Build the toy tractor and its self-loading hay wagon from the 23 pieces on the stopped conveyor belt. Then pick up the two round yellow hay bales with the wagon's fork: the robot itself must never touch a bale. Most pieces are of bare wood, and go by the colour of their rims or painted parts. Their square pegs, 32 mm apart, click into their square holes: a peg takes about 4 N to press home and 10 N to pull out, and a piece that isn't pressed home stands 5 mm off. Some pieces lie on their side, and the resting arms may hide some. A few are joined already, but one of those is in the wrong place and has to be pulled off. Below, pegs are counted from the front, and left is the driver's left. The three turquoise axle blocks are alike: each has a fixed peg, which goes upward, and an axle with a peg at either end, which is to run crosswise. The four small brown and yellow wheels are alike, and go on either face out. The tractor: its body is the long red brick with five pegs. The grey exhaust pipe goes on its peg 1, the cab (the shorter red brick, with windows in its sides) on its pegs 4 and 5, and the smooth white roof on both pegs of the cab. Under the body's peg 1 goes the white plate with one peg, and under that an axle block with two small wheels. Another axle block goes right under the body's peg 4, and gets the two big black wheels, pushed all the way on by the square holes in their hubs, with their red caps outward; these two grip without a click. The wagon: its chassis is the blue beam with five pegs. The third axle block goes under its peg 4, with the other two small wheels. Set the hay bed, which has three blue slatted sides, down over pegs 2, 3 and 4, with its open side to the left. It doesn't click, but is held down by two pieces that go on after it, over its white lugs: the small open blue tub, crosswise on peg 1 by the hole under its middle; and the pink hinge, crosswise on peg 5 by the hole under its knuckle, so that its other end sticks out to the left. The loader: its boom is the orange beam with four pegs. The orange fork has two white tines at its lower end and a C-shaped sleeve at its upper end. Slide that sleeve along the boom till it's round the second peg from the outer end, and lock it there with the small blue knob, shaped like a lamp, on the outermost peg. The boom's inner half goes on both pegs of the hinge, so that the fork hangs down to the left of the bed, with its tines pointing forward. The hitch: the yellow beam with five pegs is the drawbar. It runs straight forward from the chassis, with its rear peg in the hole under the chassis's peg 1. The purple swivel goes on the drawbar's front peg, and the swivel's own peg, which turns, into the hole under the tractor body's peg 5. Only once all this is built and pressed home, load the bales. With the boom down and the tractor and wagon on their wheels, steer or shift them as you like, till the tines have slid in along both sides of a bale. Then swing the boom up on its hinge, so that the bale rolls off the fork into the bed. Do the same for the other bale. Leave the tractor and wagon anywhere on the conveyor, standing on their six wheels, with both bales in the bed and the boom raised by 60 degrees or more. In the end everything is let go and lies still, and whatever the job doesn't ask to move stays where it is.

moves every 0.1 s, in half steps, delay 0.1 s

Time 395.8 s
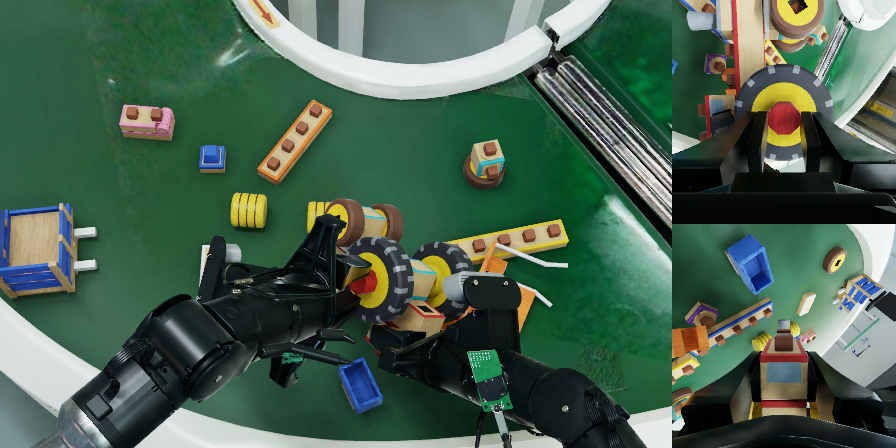C563 R517717327439561550423440480031 L510695332555567550473571435024

R486502482500492498490 L499498516
R486502482500490498490 L499496515
R492494491502494500490 L492512512500498500490
R498488498504498501490 L486526509497498505490
R497488496 L486526509
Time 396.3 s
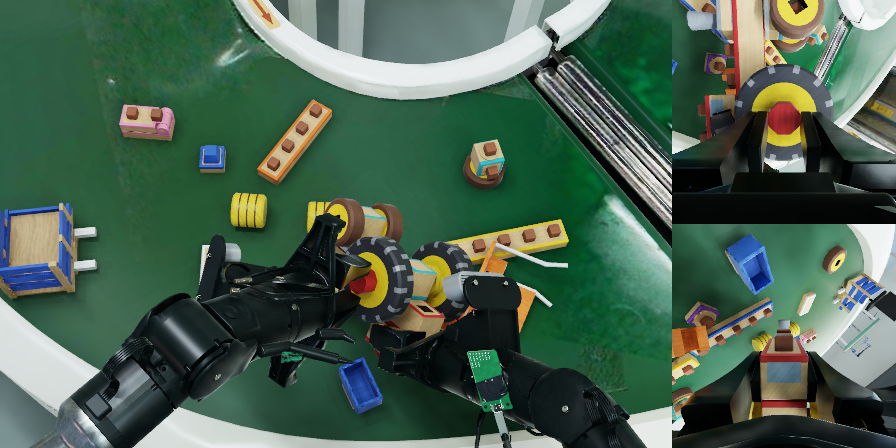C563 R517717327439561550423440480031 L510695332555567550473571435024

R495488497 L486524509
R492490491502494502490 L490518510498498502490
R487492486502492500490 L493512514
R487492488502492500490 L493512514
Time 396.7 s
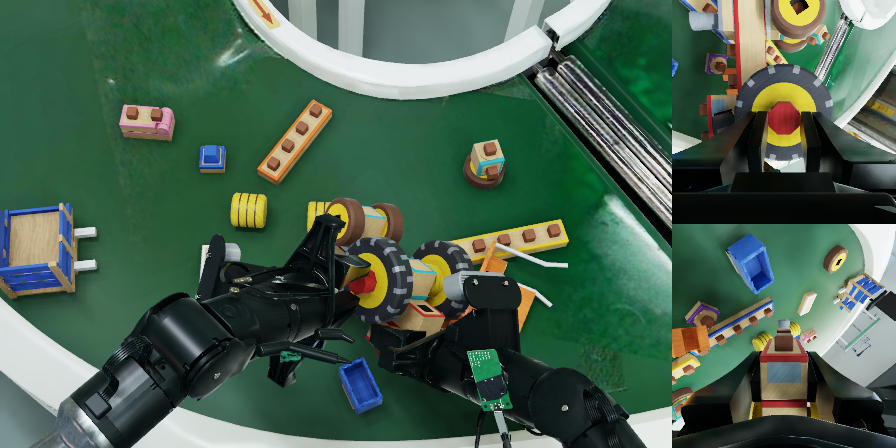C563 R517717327439561550423440480031 L510695332555567549473571435024

R489492488502494502490 L492512512
R485492485502492500490 L500510512494506499490
R480492482502490500490 L507506513489512498490
R480492482500490500490 L506508511492510500490
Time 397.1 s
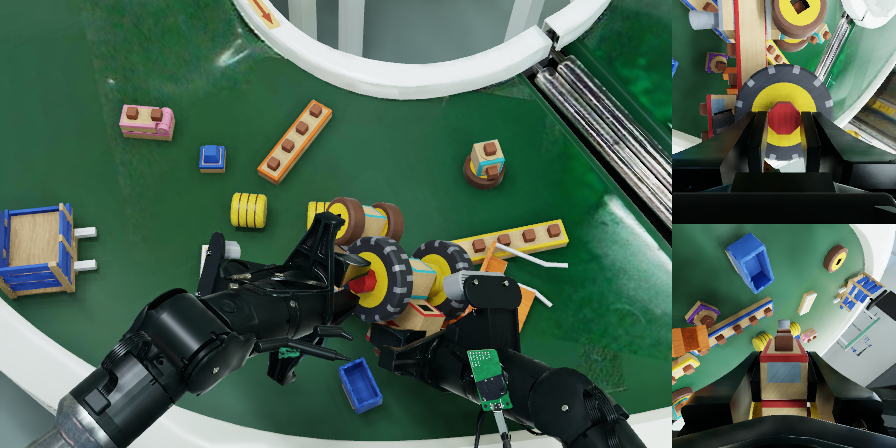C563 R517717327439561550423440480031 L510695333556568547472570434024

R479492480500490500490 L504508507494506499490
R458478466505480503490 L513522493492508500490
R435462450509472504490 L525536481486514503490
R429458445509470504490 L528542478484516503490
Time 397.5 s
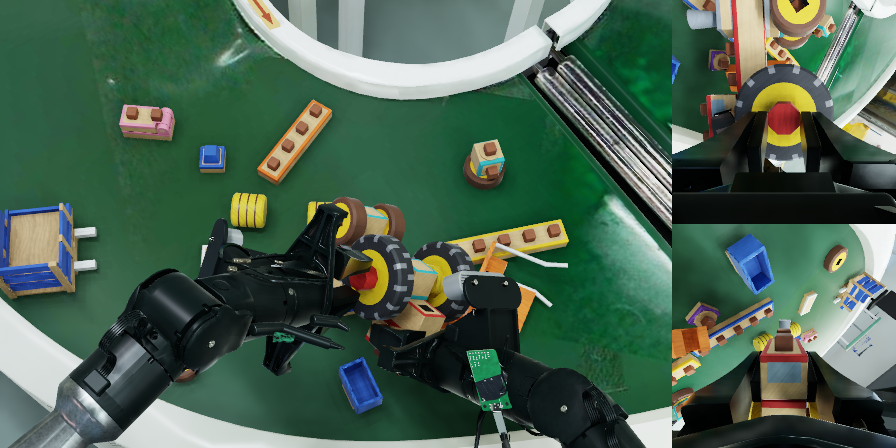C563 R517717327439562550423440481031 L510695333558569543468568434024

R424454440511466504490 L532546475482518504490
R414448430513460503490 L537552472482520504490
R416448431515460503490 L537550472478508501490
R420446431517460503490 L537546470473498495490
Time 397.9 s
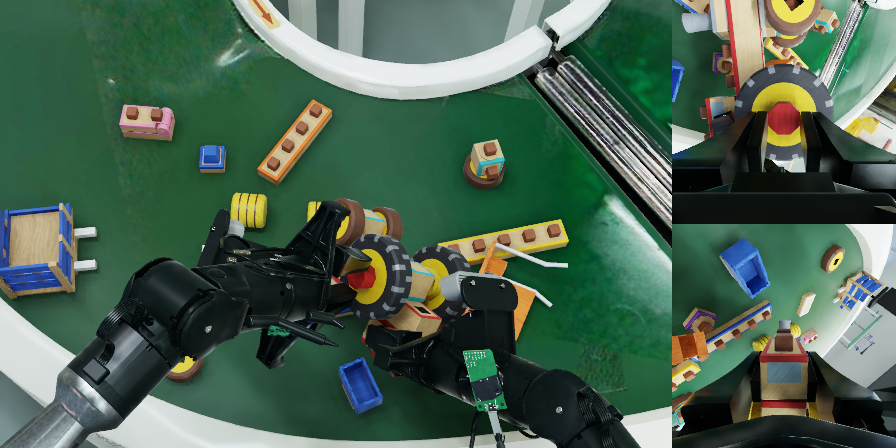C563 R516718327439562550424438483031 L509696334559570540463567436024

R421444433518458500490 L538546468474496495490
R423444434518458500490 L538544468481500498490
R443452452516466501490 L532534477489504498490
R458460466516472499490 L527526484491506498490
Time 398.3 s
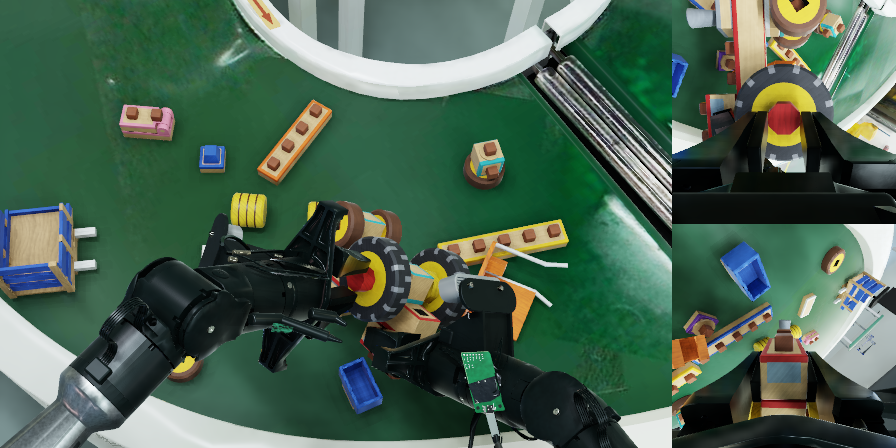C563 R515718327439562550423438484031 L509696333557572540466565432024

R470466474514478497490 L522520487493506495490
R476470481512480498490 L518516490493504495490
R475470479512482498490 L518518490493504495490
R482474483510484498490 L515514493493502495490
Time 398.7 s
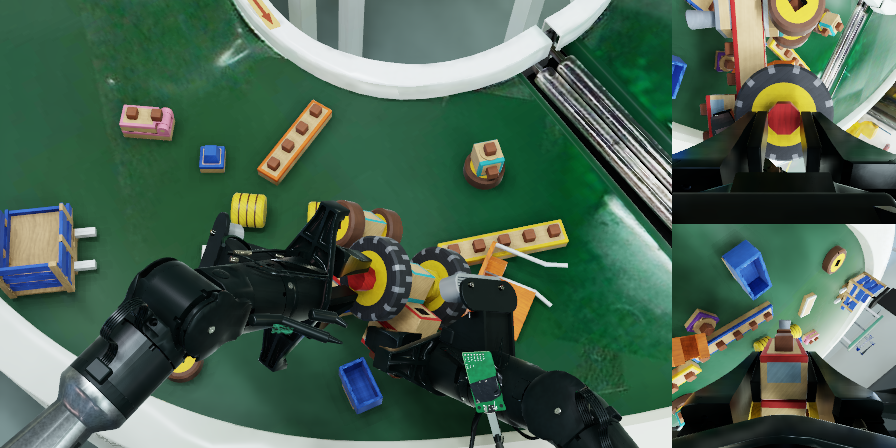C563 R516718327439562550423438483031 L510696334558571540465566433024

R487478488508488498490 L511512494495502495490
R492480491508488498490 L509508496495500495490
R494482493508490498490 L507508496495500495490
R497484495506492499490 L505506497495500495490
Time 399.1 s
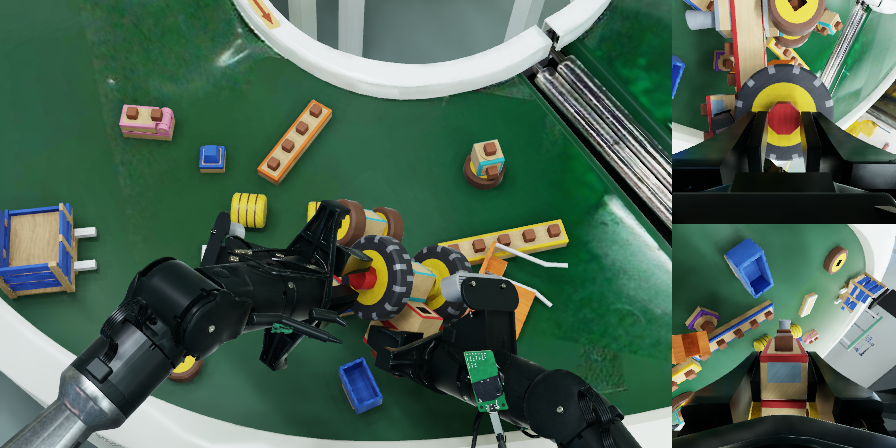C563 R516718327439562550423439482031 L510696334558571540465566434024

R499486496504494499490 L504504499495498495490
R502490498504496499490 L502502500
R502490498502498500490 L500502500
R499490496
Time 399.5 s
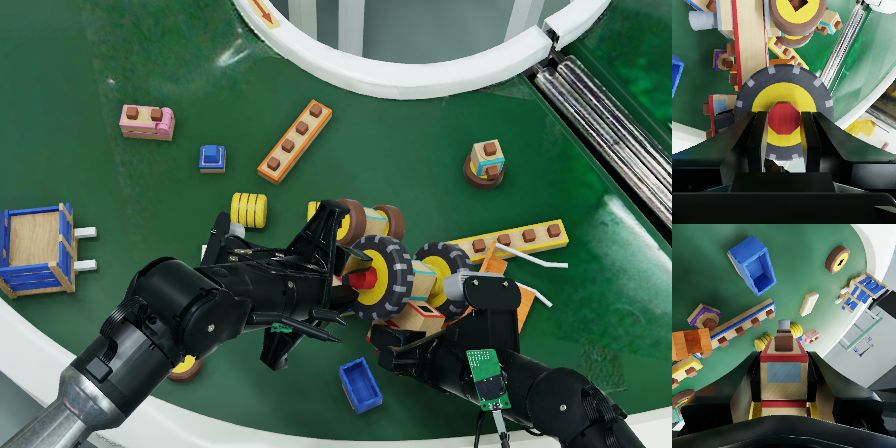C563 R517718327440562550422440481031 L510696334558571540465566433024

R499490496
R497490495
R497490495
R497490495
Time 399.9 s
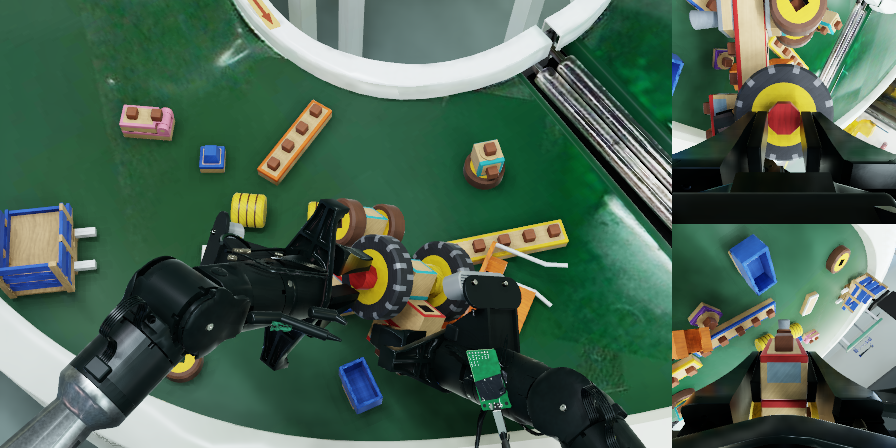C563 R517718328440562550422440481031 L510696334559570540466566433024

R497492495
R497492495
R497494495
R497494495
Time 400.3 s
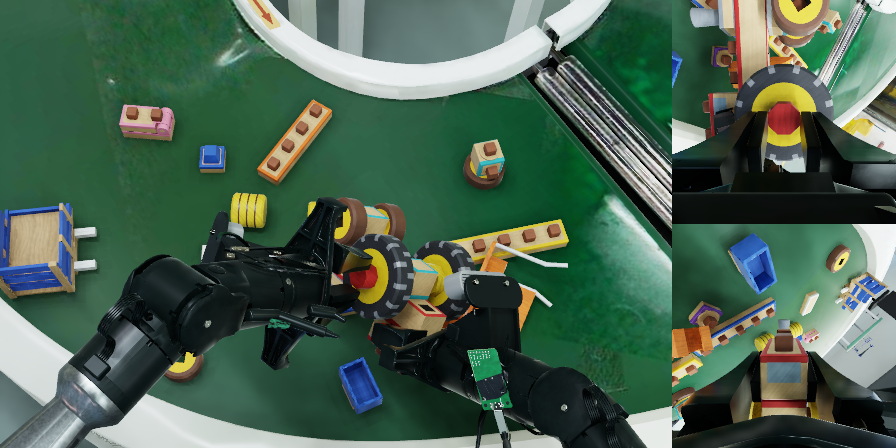C563 R517718328440562550422440481031 L510696334560570539467566432024

R497496496
R498496498
R498496498
R498496498 L487494497
R498496498 L478486494
L480486492
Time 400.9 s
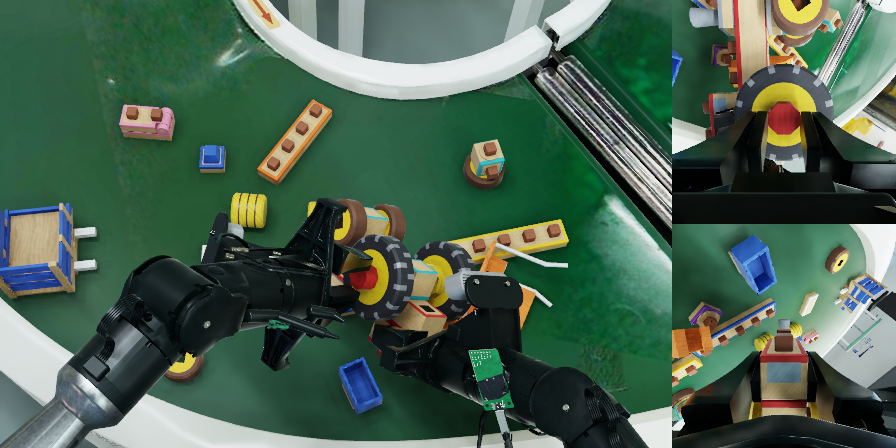C563 R517717327439562550422440480031 L510695333560570539468566432024

L474490493502500498490
R503504505 L471496496503500493490
R505504505 L473496497504502489490
R507504507 L477492499506502489490
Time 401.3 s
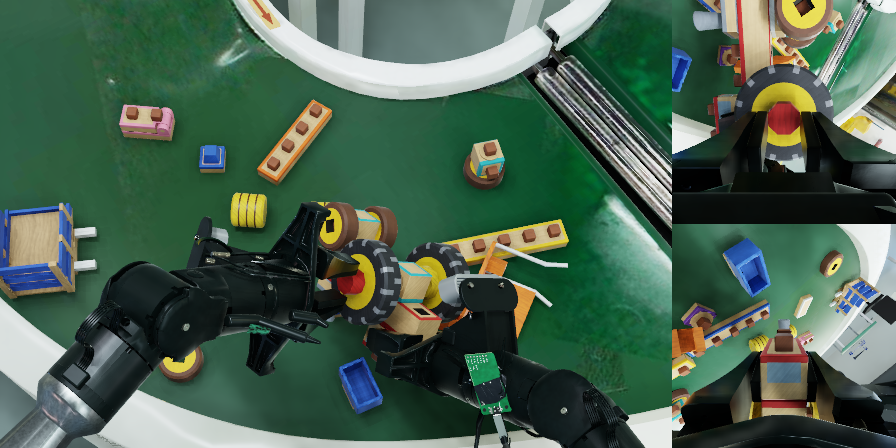C563 R516716326438561549423440478031 L506696332561569538468566432024

R507508507 L483484497505502487490
R507510507 L487478495505502485490
R507508505 L489480494505502485490
R505508505 L494480493503502487490
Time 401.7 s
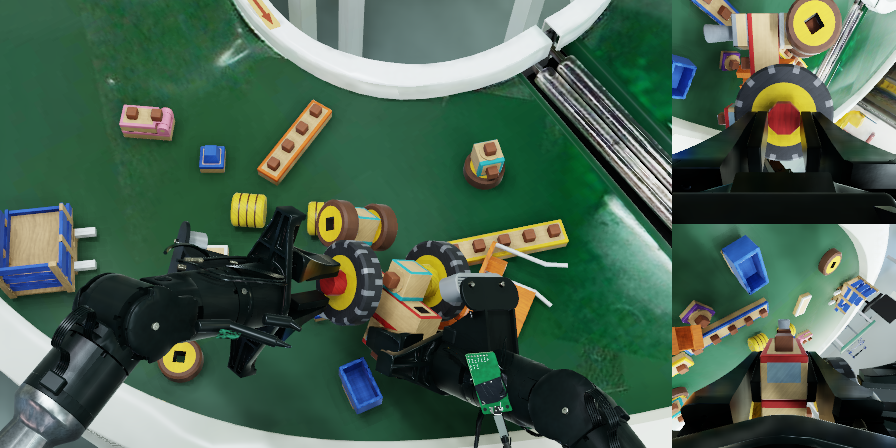C563 R516716326438561549423440477031 L502697332565566539471568433024

R505508503 L499480496502502491490
R505508503 L503480495501500494490
R503508504 L505482495
R502506502 L505482493
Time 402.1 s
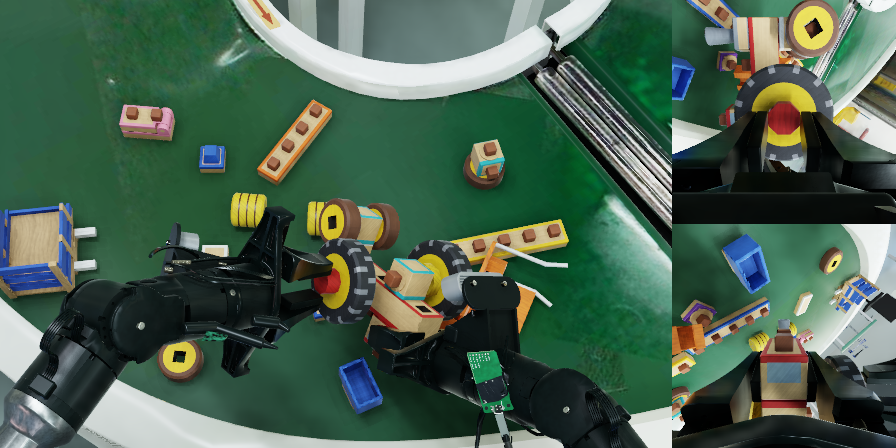C563 R516716327438561550423440478031 L501697333566564540473570434024

R502504500 L505482493
L505484493
L505488495
L505492497
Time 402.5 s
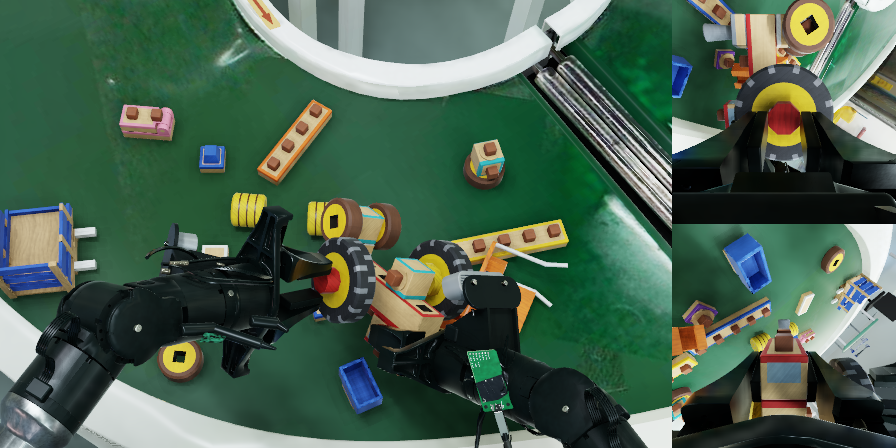C563 R516716327439561550423440479031 L501695333567562540474570434024

L504496497
hold
hold
hold
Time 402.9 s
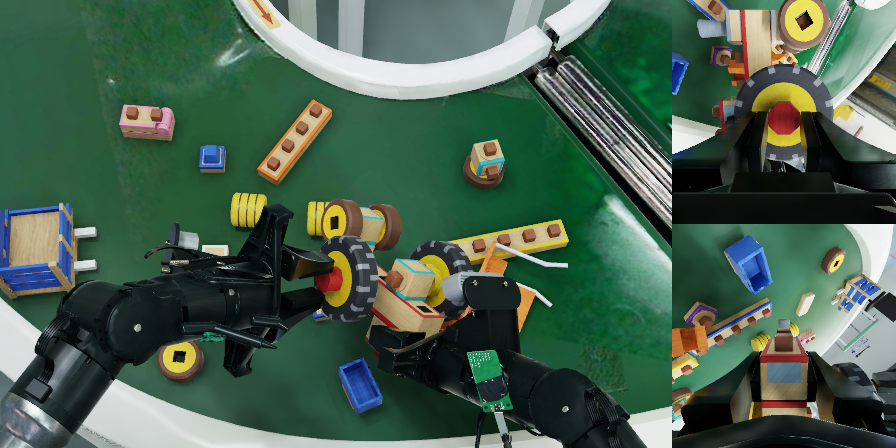C563 R516717327439561550423440479031 L502694332568562540475571434024

hold
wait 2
L512508498504504501490
L524514497509506502490
L521512502511504502490
